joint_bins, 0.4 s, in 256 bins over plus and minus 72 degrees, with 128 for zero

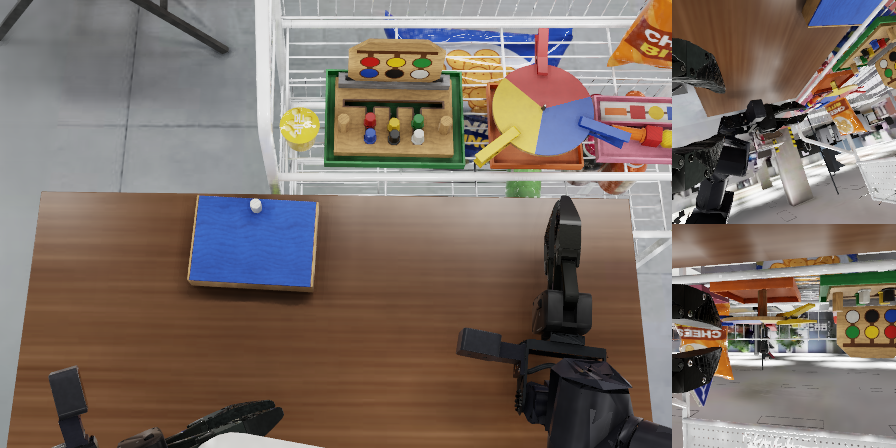R joints -26 -56 80 -109 -5 55 -65, 474 -310 111, 99 -11 2, -2 0 100, 20. L joints -33 84 -102 -135 101 -16 -23, 218 59 180, 39 -90 -19, -23 -30 92, 45. Camera 148 -12 1070, 31 0 -95, -2 -100 0

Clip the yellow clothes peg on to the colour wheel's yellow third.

129 128 127 128 129 128 129 59 128 128 128 128 128 128 128 126
